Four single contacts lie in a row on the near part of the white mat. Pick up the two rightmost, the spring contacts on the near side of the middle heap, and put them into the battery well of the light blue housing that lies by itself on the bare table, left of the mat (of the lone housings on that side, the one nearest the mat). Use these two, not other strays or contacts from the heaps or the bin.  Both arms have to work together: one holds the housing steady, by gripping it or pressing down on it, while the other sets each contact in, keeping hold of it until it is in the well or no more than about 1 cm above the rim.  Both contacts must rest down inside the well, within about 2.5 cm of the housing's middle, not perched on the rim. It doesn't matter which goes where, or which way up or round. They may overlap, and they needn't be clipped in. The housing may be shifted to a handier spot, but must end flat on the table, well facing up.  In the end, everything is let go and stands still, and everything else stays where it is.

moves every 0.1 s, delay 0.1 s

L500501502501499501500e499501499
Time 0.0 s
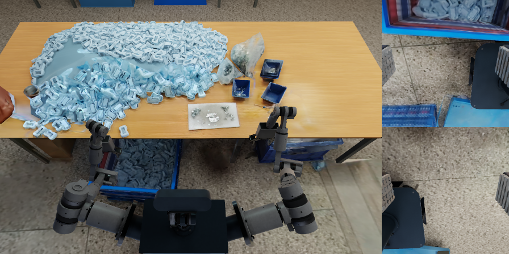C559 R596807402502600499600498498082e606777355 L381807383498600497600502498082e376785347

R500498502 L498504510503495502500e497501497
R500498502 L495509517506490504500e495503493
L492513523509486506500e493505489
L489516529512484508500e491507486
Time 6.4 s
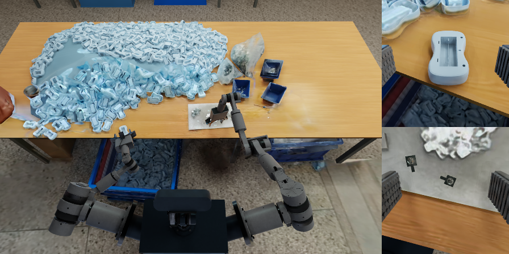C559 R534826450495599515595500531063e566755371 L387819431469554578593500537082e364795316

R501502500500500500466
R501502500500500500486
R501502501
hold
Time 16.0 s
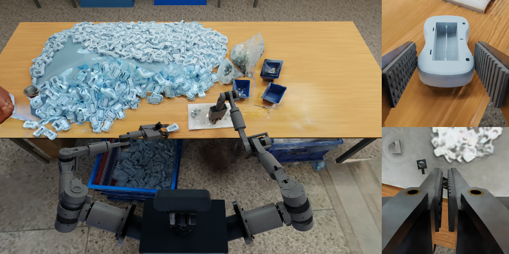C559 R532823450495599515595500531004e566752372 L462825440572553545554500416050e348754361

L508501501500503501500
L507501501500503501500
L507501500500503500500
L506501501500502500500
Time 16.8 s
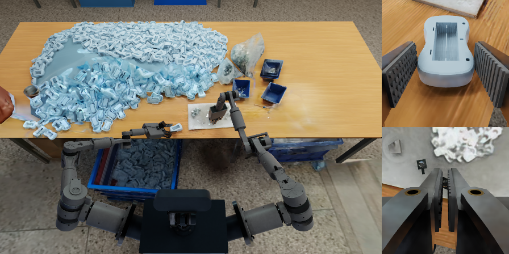C559 R532823450495599515595500531004e566752372 L468826441575553540547500412050e353749367

L503501501500501500500
L503501500500501500500
L503501500
L503500500500501500500
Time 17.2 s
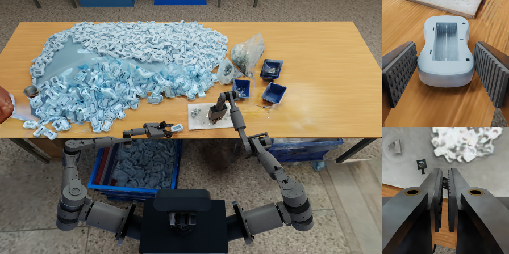C559 R532823450495599515595500531004e566752372 L469826441575554539545500411050e355749368

L503500500
L503500500500501500500
L503501500
hold
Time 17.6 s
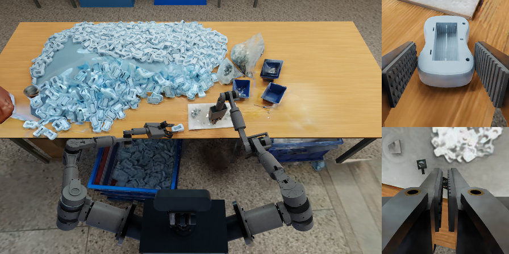C559 R532823450495599515595500531004e566752372 L470827441576554537544500410050e356748369

hold
L501501500
L502502500
L502502500
L501502500
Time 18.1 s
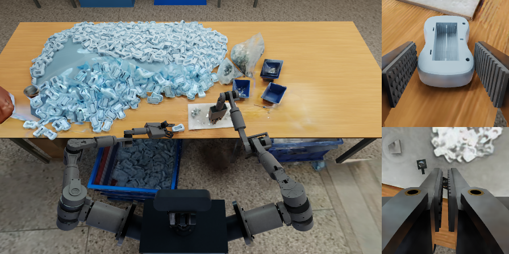C559 R532823450495599515595500531004e566752372 L471827441576554537544501410050e357748369

L501503500
hold
hold
hold
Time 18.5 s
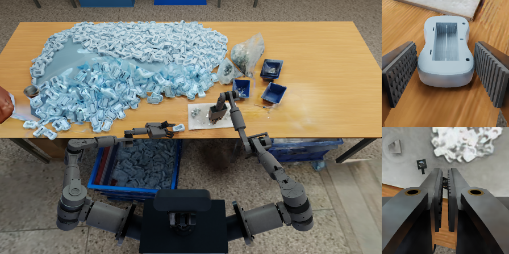C559 R532823450495599515595500531004e564753371 L471827441576553537544501410050e358749369

hold
R471501501504491501500e490503495
R406499497514471504500e467509483
R355492485521458507500e452513473
R377488478517467506500e460508476
R444493485507486503500e482503489
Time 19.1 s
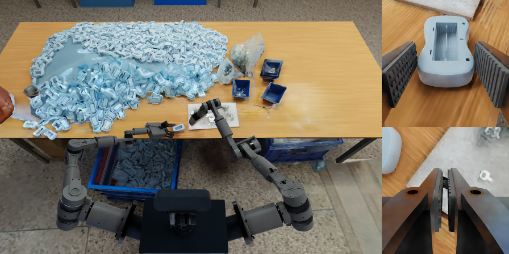C559 R491822447480593530574495567004e553756365 L472827441576553537544501410050e358749369

R489499496501497500500
hold
hold
hold
